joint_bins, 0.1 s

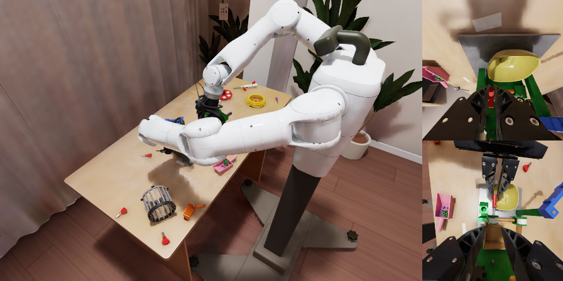R joints 24 -90 -53 -80 100 29 21, 461 55 132, 12 24 -96, 98 -16 9, 30. L joints 15 -52 14 -51 133 16 67, 480 140 84, -10 -69 -72, 99 -16 1, 10. Camera -54 745 856, 41 -59 -69, -82 -57 0

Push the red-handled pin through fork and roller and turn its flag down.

128 131 132 128 124 131 128 84 128 128 128 128 128 128 128 0
